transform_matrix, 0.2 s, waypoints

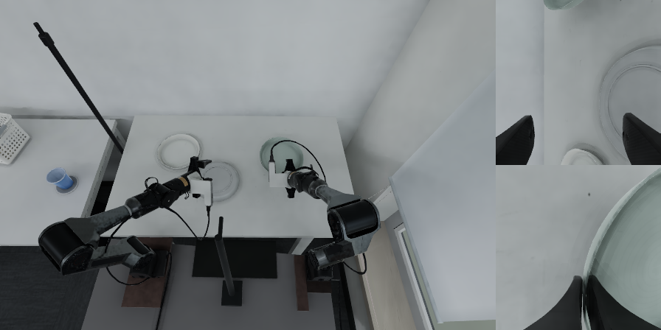R 314 -196 66, 53 15 -83, 84 6 55, 2. L 279 94 166, 71 -47 -53, -60 -1 -80, 64. Camera -190 -47 964, 53 0 -85, 2 -100 1
right matrix: -0.135 0.835 0.533 0.314 0.986 0.060 0.154 -0.196 0.097 0.547 -0.832 0.066; gripper: 0.002
left matrix: -0.372 -0.599 0.709 0.279 -0.883 -0.006 -0.469 0.094 0.285 -0.801 -0.527 0.166; gripper: 0.064

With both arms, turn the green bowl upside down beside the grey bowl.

right matrix: -0.107 0.861 0.496 0.313 0.987 0.031 0.161 -0.177 0.123 0.507 -0.853 0.058; gripper: 0.000
left matrix: -0.269 -0.710 0.651 0.285 -0.883 -0.088 -0.461 0.081 0.385 -0.698 -0.603 0.170; gripper: 0.063
